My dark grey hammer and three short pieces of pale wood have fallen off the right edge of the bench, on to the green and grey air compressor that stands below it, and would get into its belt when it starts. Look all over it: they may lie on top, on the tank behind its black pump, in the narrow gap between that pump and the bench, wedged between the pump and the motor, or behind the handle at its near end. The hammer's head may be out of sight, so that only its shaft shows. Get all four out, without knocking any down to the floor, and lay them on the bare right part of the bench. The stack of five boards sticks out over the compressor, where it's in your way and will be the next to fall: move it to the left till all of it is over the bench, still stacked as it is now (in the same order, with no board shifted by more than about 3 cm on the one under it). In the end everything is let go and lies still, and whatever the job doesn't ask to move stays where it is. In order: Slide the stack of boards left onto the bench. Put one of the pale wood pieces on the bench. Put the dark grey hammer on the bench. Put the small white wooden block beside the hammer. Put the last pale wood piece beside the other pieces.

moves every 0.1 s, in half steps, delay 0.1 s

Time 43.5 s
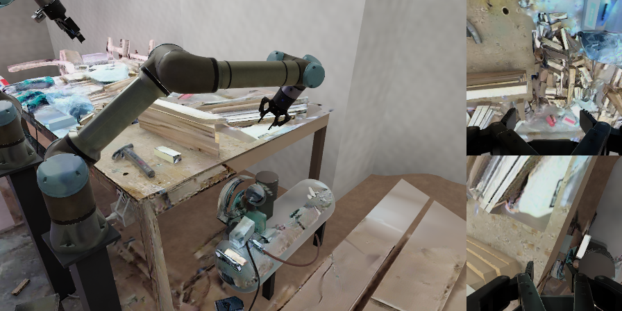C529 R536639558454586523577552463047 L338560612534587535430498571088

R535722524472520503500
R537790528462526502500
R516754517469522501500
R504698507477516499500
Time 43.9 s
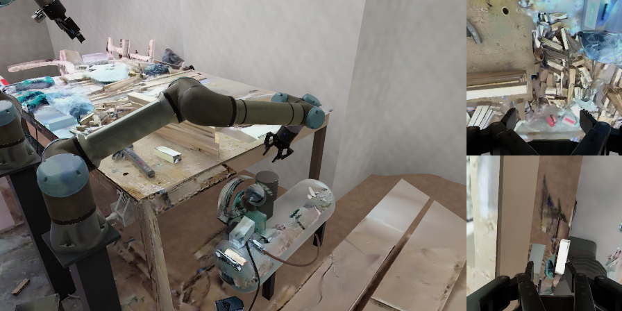C529 R542687562455589512570543442047 L338560612534587535430498571088

R497626504487510500500
R498554501493504499500
R500512500
hold
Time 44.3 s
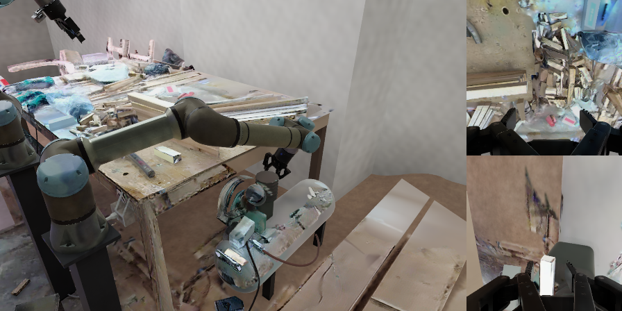C529 R542702563456589508567539437047 L338560612534587535430498571088

hold
hold
hold
R495508503
R490518503
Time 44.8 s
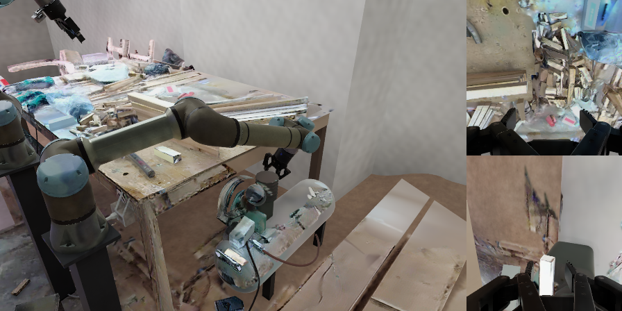C529 R542703563456589508567539437047 L338560612534587535430498571088

R486526503
R486524503
R486522503
R488518504
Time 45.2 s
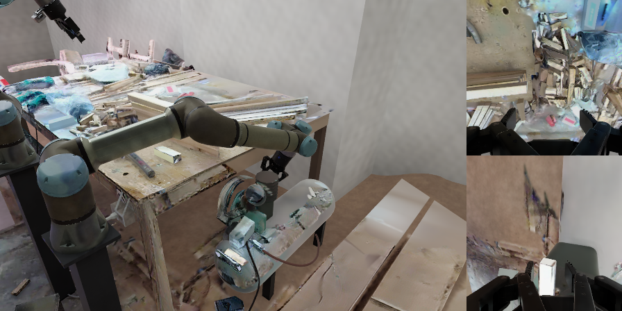C529 R540707563456589508567539437047 L338560612534587535430498571088

R490516503
R492516502
R494512501501500502460
R498504501500500500460
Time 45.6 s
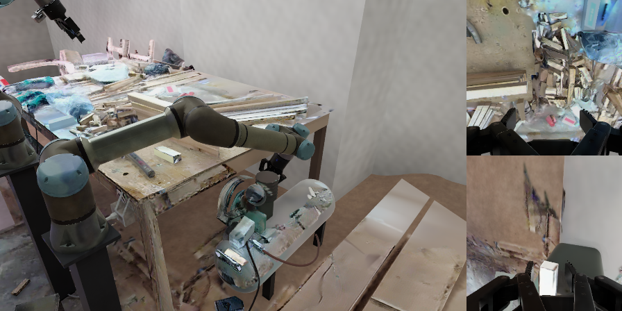C529 R538710563456589508567539437047 L338560612534587535430498571088

R498502501500500500460
R497504499500500500469
R498502501500500500475
R497502499501500502475
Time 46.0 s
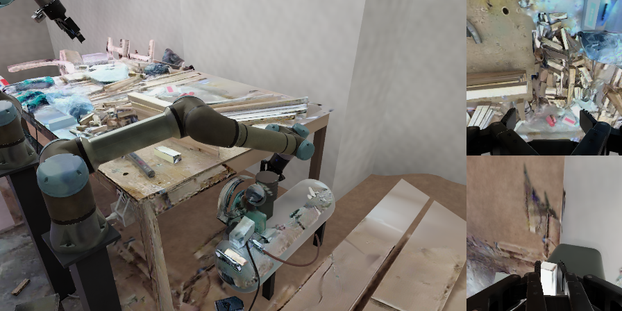C529 R538710563456589508567539437026 L338560612534587535430498571088

R497502499501500502475
hold
hold
hold
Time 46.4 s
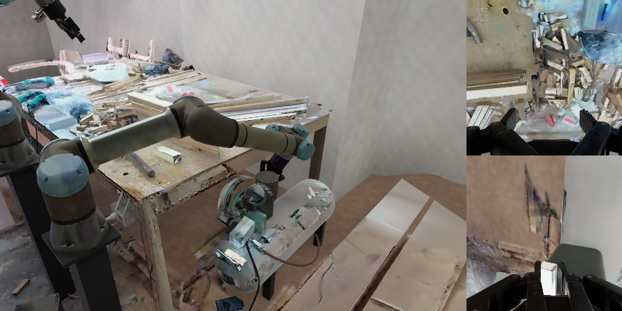C529 R538710564456589508567539437026 L338560612534587535430498571088

hold
R502488504
R502474508
R504456512
R504450512
R507430510499504498490
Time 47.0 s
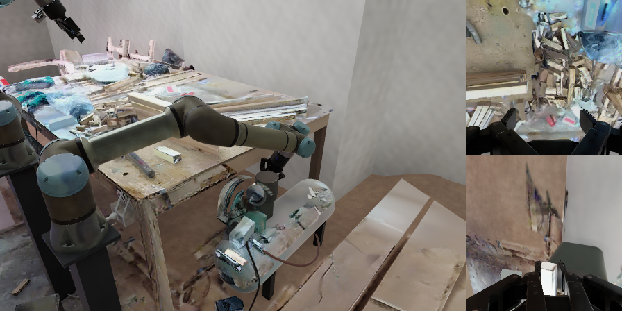C529 R538707564455589508567540437026 L338560612534587535430498571088

R508422507
R509414504499506498490
R508416502502506499490
R507414501502508499490
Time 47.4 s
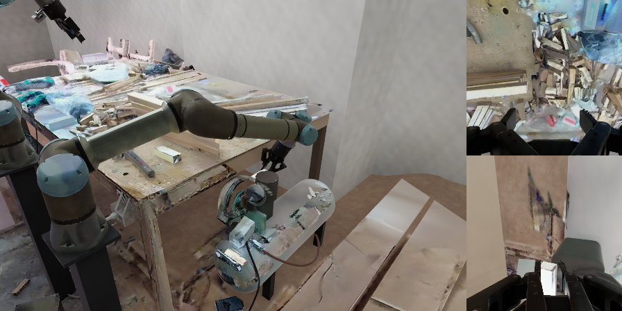C529 R539694565455589509565539435026 L338560612534587535430498571088

R504416495502508499490
R483418473497504495490
R464416449494500492490
R445420427491498491490
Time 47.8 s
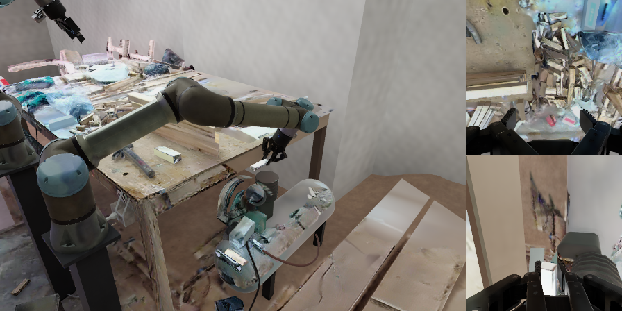C529 R537680562457590510563538432026 L338560612534587535430498571088

R444424424493498490490
R439430419493498490490
R439428419492498489490
R439428419490498490490
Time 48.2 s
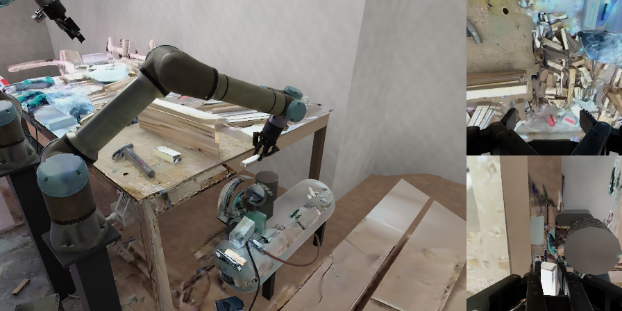C529 R526667548462592504566531432026 L338560612534587535430498571088

R437428420490498490490
R437428420493498490490
R436428418493498490490
R438428417493498490490
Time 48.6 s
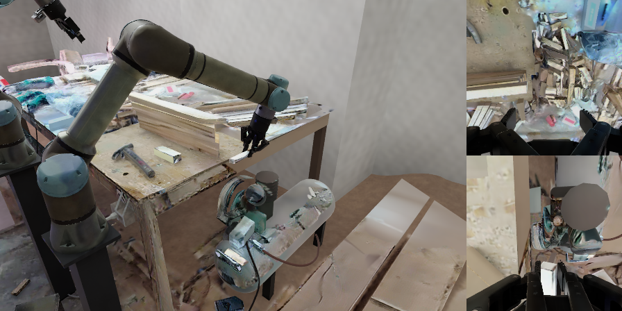C529 R514655533467594498568523431026 L338560612534587535430498571088

R439430419490496490490
R439430419492496489490
R437430420492498489490
R436430418493498490490
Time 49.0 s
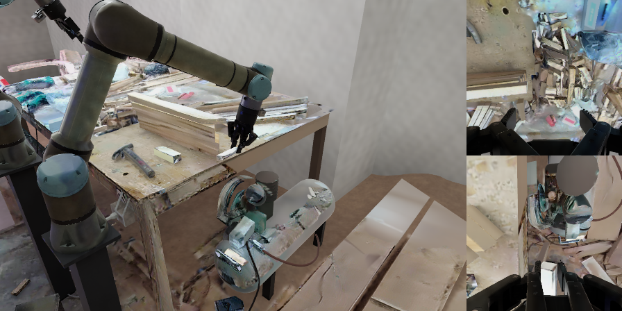C529 R503643518473596492571515431026 L338560612534587535430498571088

R436430418491498491490
R438430417491496491490
R438430417490498490490
R461454448494498492490
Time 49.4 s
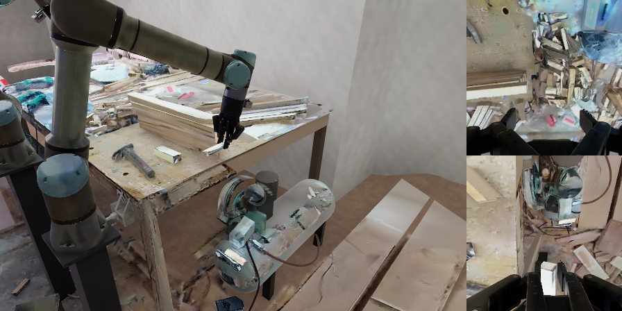C529 R491631503478597486573507432026 L338560612534587535430498571088

R483478480
R501498502
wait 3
R484514508
R439552526
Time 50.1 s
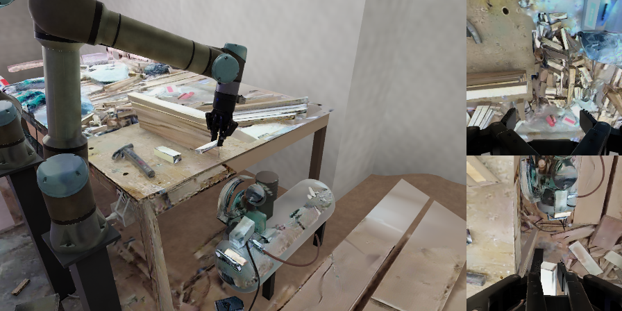C529 R487627499481597484573503432026 L338560612534587535430498571088

R374600540499500498490
R323630542498500496490
R301634526
R319616508496500497490
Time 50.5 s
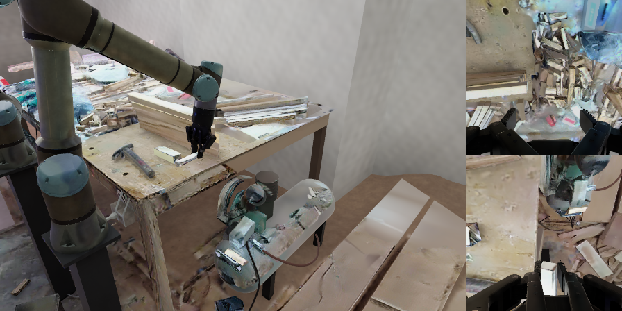C529 R459648505482597483573501432026 L338560612534587535430498571088

R371576496
R439534496
R486506499
hold
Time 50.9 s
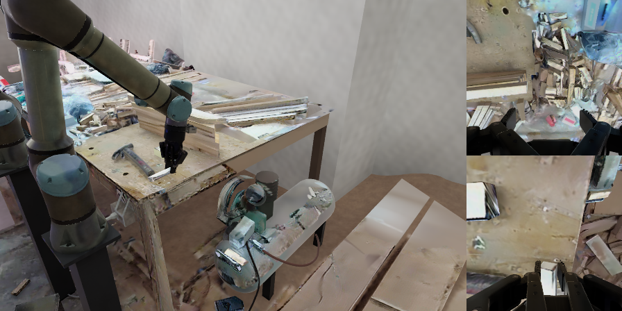C529 R443658505483597482573500432026 L338560612534587535430498571088

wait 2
R500510500
R500522500
R499524498
R499520498
R499518498
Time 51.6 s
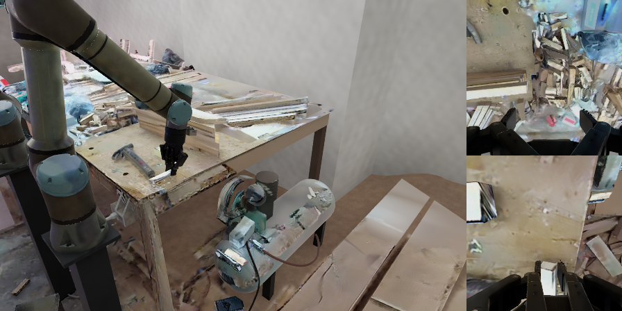C529 R444661505483597482573500432026 L338560612534587535430498571088

R499514498500500500518
R499506498500500500518
R499502498500500500518
R500500500500500500513
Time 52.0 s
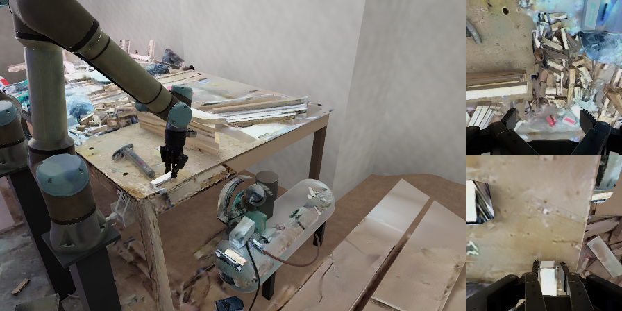C529 R443662505483597482573500432037 L338560612534587535430498571088

hold
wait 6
R500472500
R500442500
R521424480505510497500
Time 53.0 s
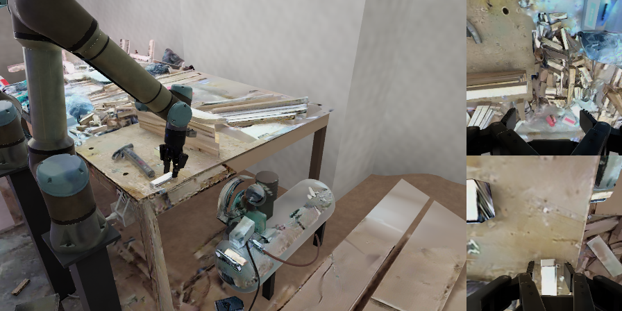C529 R443660505483597482573500432044 L338560612534587535430498571088

R542428460510520497500
R563434439516532496500
R567434435519536497500
R545460456512526498500
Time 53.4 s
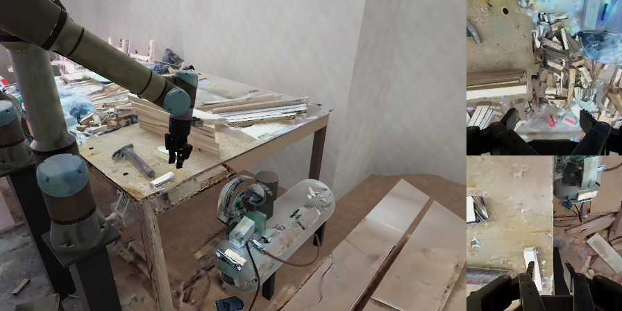C529 R453645496483598493561505421044 L338560612534587535430498571088

R517482482504512500500
hold
hold
hold
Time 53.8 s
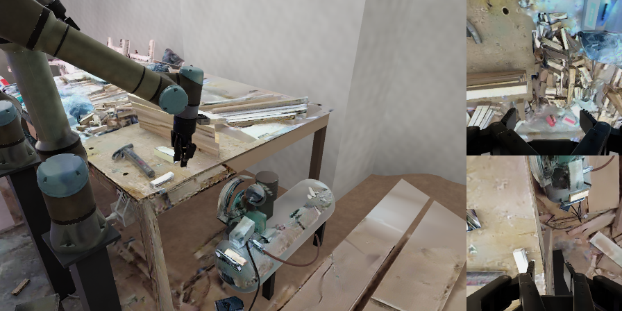C529 R455643494483598496557507418044 L338560612534587535430498571088

hold
R505504502
R516512505502504499500
R532524510504510498500
R551538516507518496500
R568552518509522495500
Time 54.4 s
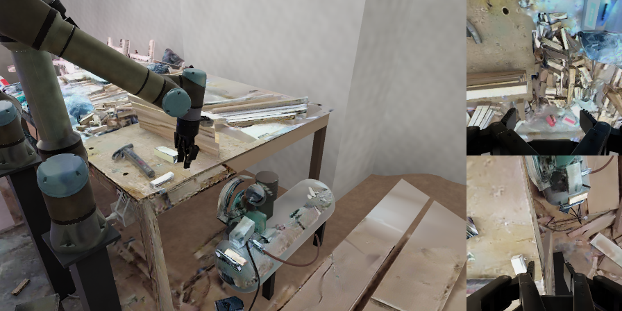C529 R459646495484599498554507416044 L338560612534587535430498571088

R583564519512528496500
R593578516513532495500
R602590514513536495500
R608600508515538494500
